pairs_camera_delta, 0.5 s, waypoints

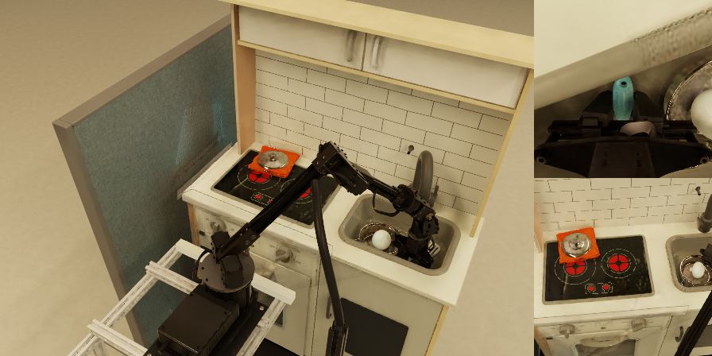R 316 192 1114, 0 77 64, -63 -50 60, 19. Camera 809, 0 -77 -64

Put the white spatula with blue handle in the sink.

position x=+2 y=+1 z=+1 rotation rx=+0.5 ry=-0.3 rz=-0.4 grip=-19
